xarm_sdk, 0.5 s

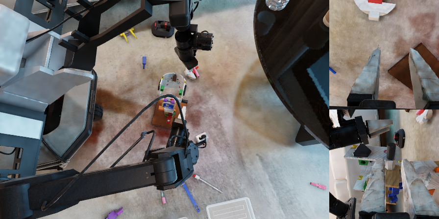R 366 -36 199, 26 95 -17, -1 -17 -99, 18. L 394 179 165, 17 3 -99, 49 -87 6, 38. Camera 298 -308 987, 0 33 -94, 100 0 0
right.set_servo_cartesian([366.5, -35.7, 199.2, -99.8, -1.8, -15.1])
right.set_gripper_position(151)
left.set_servo_cartesian([393.5, 178.6, 165.1, 176.5, -9.1, 30.1])
left.set_gripper_position(320)

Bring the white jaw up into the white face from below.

right.set_servo_cartesian([366.4, -35.7, 199.1, -99.8, -1.8, -15.1])
left.set_servo_cartesian([384.4, 216.1, 72.5, 179.7, -10.4, 22.8])
left.set_gripper_position(329)
